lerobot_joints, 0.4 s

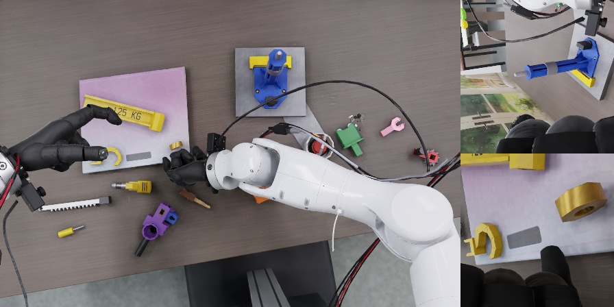R joints -33 -82 -8 -63 -118 -14 -22, 458 158 59, 46 10 -88, 23 -97 1, 53, tips -4 -108 201, 4 -179 198, -3 -123 118, 10 -123 107, 23 -120 99. L joints 34 -16 -35 -87 -51 11 -54, 450 239 387, -28 -96 -6, 66 -15 -74, 74, tips -50 97 200, -42 187 201, -27 122 116, -12 121 111, 6 120 104. Camera 347 50 1167, 8 -1 -100, -16 -99 0
{"right_j1.pos": -32.8, "right_j2.pos": -81.6, "right_j3.pos": -8.1, "right_j4.pos": -62.8, "right_j5.pos": -117.6, "right_j6.pos": -13.6, "right_j7.pos": -21.9, "right_grip.pos": 56, "right_thumb_x.pos": -4.0, "right_thumb_y.pos": -108.5, "right_thumb_z.pos": 201.1, "right_index_x.pos": 3.5, "right_index_y.pos": -178.5, "right_index_z.pos": 197.6, "right_middle_x.pos": -2.5, "right_middle_y.pos": -122.6, "right_middle_z.pos": 118.2, "right_ring_x.pos": 10.1, "right_ring_y.pos": -123.0, "right_ring_z.pos": 107.3, "right_little_x.pos": 23.5, "right_little_y.pos": -120.3, "right_little_z.pos": 99.0, "left_j1.pos": 33.8, "left_j2.pos": -16.2, "left_j3.pos": -34.8, "left_j4.pos": -87.5, "left_j5.pos": -50.6, "left_j6.pos": 10.6, "left_j7.pos": -54.3, "left_grip.pos": 81, "left_thumb_x.pos": -50.4, "left_thumb_y.pos": 97.1, "left_thumb_z.pos": 199.9, "left_index_x.pos": -41.6, "left_index_y.pos": 186.6, "left_index_z.pos": 200.9, "left_middle_x.pos": -27.5, "left_middle_y.pos": 122.3, "left_middle_z.pos": 116.5, "left_ring_x.pos": -11.8, "left_ring_y.pos": 120.6, "left_ring_z.pos": 111.4, "left_little_x.pos": 6.1, "left_little_y.pos": 119.5, "left_little_z.pos": 103.6}

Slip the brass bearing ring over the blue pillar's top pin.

{"right_j1.pos": -33.6, "right_j2.pos": -84.4, "right_j3.pos": -8.5, "right_j4.pos": -57.0, "right_j5.pos": -118.5, "right_j6.pos": -10.9, "right_j7.pos": -23.3, "right_grip.pos": 46, "right_thumb_x.pos": 1.1, "right_thumb_y.pos": -113.4, "right_thumb_z.pos": 199.6, "right_index_x.pos": 6.4, "right_index_y.pos": -174.4, "right_index_z.pos": 196.2, "right_middle_x.pos": -2.5, "right_middle_y.pos": -122.6, "right_middle_z.pos": 118.2, "right_ring_x.pos": 10.1, "right_ring_y.pos": -123.0, "right_ring_z.pos": 107.3, "right_little_x.pos": 23.5, "right_little_y.pos": -120.3, "right_little_z.pos": 99.1, "left_j1.pos": 33.8, "left_j2.pos": -16.2, "left_j3.pos": -34.8, "left_j4.pos": -87.5, "left_j5.pos": -50.6, "left_j6.pos": 10.6, "left_j7.pos": -54.3, "left_grip.pos": 82, "left_thumb_x.pos": -50.2, "left_thumb_y.pos": 97.3, "left_thumb_z.pos": 199.9, "left_index_x.pos": -41.2, "left_index_y.pos": 186.2, "left_index_z.pos": 200.9, "left_middle_x.pos": -27.5, "left_middle_y.pos": 122.3, "left_middle_z.pos": 116.4, "left_ring_x.pos": -11.8, "left_ring_y.pos": 120.6, "left_ring_z.pos": 111.4, "left_little_x.pos": 6.1, "left_little_y.pos": 119.5, "left_little_z.pos": 103.6}
